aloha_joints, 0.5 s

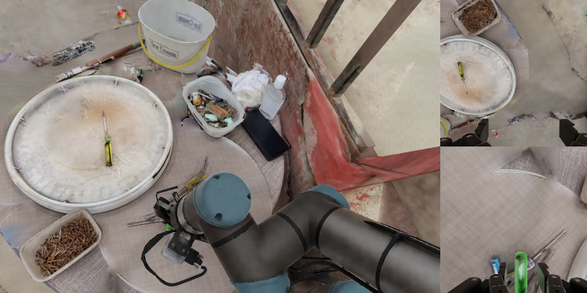R joints 109 -105 149 -148 -83 61, 260 -34 72, 19 19 -96, 62 73 27, 42. L joints 72 -126 112 -103 -82 -16, 375 357 411, 47 0 -88, 0 100 0, 87. Camera 78 -2 759, 45 -23 -86, -25 -96 13
[1.250, -2.204, 1.963, -1.799, -1.423, -0.283, 1.00, 1.910, -1.832, 2.596, -2.581, -1.454, 1.063, 0.48]

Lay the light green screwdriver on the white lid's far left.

[1.250, -2.204, 1.963, -1.799, -1.423, -0.283, 1.00, 1.923, -1.713, 2.628, -2.745, -1.455, 1.076, 0.37]
